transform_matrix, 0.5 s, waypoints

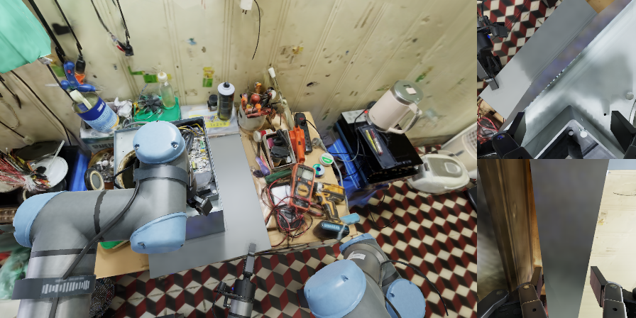R 240 5 47, 93 -37 3, 0 7 100, 53. L 343 204 342, 0 -6 -100, 67 74 -4, 87. Camera 122 165 979, 46 -16 -87, -17 -98 9
right matrix: 0.374 -0.003 0.927 0.240 0.925 0.066 -0.373 0.005 -0.061 0.998 0.027 0.047; gripper: 0.053
left matrix: -0.746 0.666 -0.001 0.343 0.664 0.745 -0.059 0.204 -0.039 -0.044 -0.998 0.342; gripper: 0.087

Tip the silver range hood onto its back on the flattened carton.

right matrix: 0.364 -0.003 0.931 0.239 0.929 0.066 -0.363 0.004 -0.060 0.998 0.027 0.047; gripper: 0.046
left matrix: -0.746 0.666 0.003 0.342 0.665 0.744 -0.059 0.205 -0.042 -0.042 -0.998 0.344
